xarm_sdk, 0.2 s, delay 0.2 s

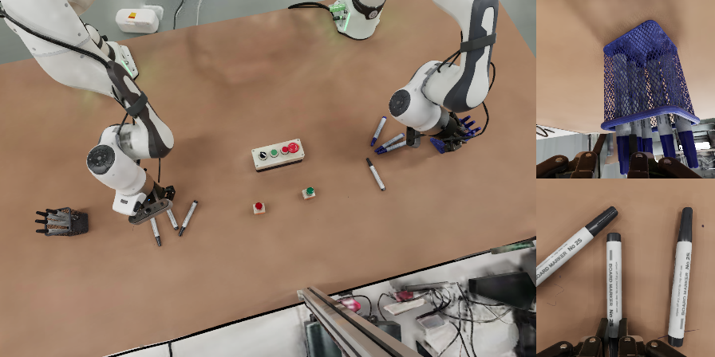R 578 -399 15, 17 4 -98, 25 -97 0, 13. L 620 628 117, 24 81 -54, -93 34 10, 24. Camera 827 -93 951, -26 7 -96, 24 97 0
right.set_servo_cartesian([578.1, -399.4, 14.7, -179.9, -10.0, 14.6])
right.set_gripper_position(128)
left.set_servo_cartesian([620.3, 627.7, 117.3, 170.0, 56.9, -118.6])
left.set_gripper_position(230)

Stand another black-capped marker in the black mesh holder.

right.set_servo_cartesian([579.7, -402.8, 53.9, -180.8, -9.0, 15.7])
right.set_gripper_position(1)
left.set_servo_cartesian([615.0, 600.4, 137.1, 168.6, 55.5, -120.5])
left.set_gripper_position(238)
